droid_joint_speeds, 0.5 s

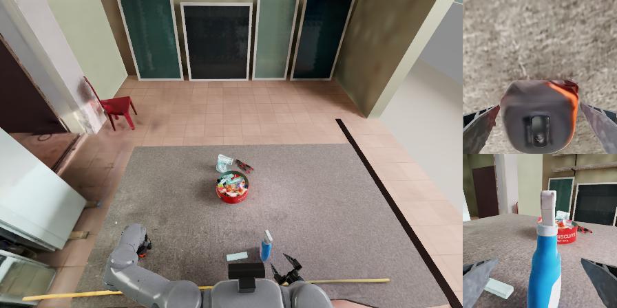R joints 17 45 -82 -120 27 -39 8, 226 -203 191, 86 50 -9, 50 -86 0, 82. L joints 14 -25 36 -57 -3 -13 -43, 349 567 22, 2 14 -99, -99 16 0, 82. Camera -112 58 1326, 69 -3 -72, -3 -100 1

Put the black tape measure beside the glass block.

[0.00, 0.00, 0.00, 0.00, 0.00, 0.00, 0.00, 0.00, 0.00, 0.00, 0.00, -0.01, 0.01, -0.01, 0.00, 0.51]
